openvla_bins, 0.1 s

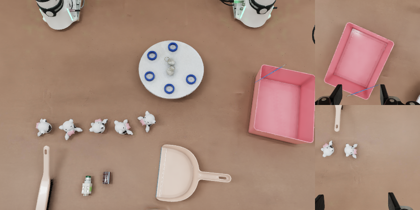R -586 -93 639, -2 37 93, -100 0 -2, 88. L 511 -92 636, 3 35 94, -99 15 -3, 58. Camera 1047, -2 -34 -94

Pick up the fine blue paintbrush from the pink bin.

145 134 140 132 127 110 255 126 125 149 129 126 96 77
